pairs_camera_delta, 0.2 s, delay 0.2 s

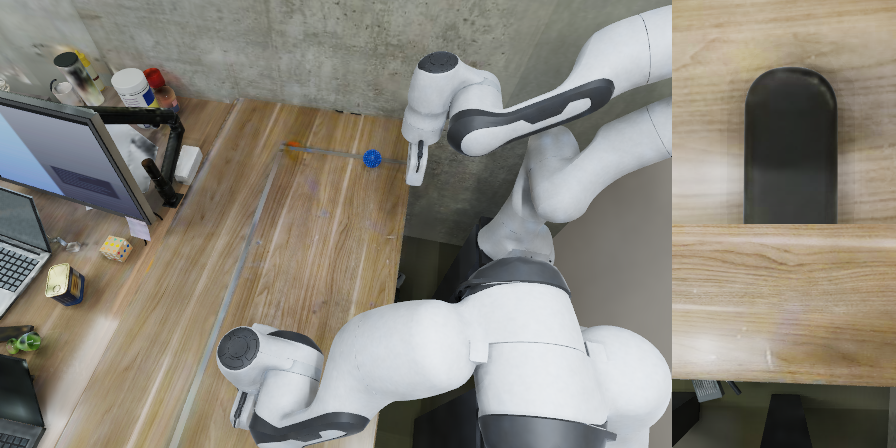R 190 -146 921, 1 54 84, 17 -83 53, 78. L -166 352 834, -3 54 84, 25 -81 53, 78. Camera 1016, 0 -54 -84

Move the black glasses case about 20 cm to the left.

L: position x=+16 y=-1 z=-4 rotation rx=+0.0 ry=+1.3 rz=-0.8
